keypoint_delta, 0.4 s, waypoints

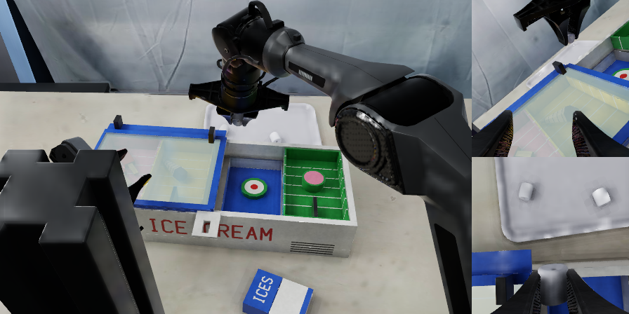R 4 447 612, -1 90 43, 99 7 -11, 18. L -157 430 457, 50 18 85, 70 50 -51, 45. Camera 592, 0 66 75, 100 0 0

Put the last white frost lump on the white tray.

R512558570534492519498487523 L500500500503502498497498502
